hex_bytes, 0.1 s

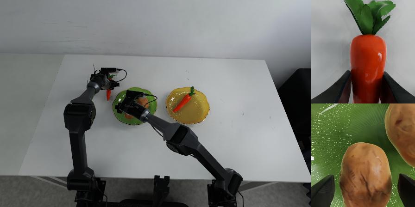R -122 877 502, -7 90 43, 99 11 -5, 73. L -262 897 672, 0 88 47, 100 0 1, 31. Camera 935, 1 85 53, 100 -2 0

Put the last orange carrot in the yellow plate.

82683C7877E48068C64318378547647ED7EA841FFF
